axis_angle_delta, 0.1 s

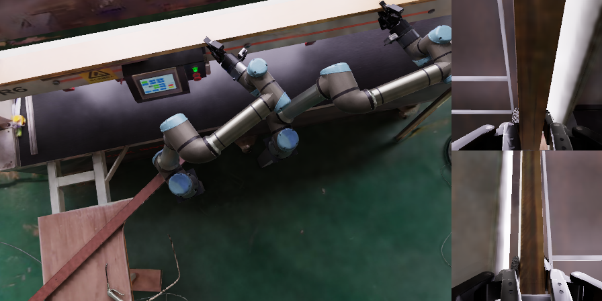R 368 -860 521, 98 21 0, 0 -1 100, 30. L 500 -69 529, 91 41 1, 0 1 -100, 29. Camera -140 110 1701, 14 -6 -99, -38 -92 0

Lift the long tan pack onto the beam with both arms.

right position: 0.2 -0.2 -0.3; rotation: -0.66 -0.19 -0.72 0.1; gripper: 0.0
left position: 0.2 0.2 0.1; rotation: -0.90 -0.35 0.27 0.3; gripper: 0.0
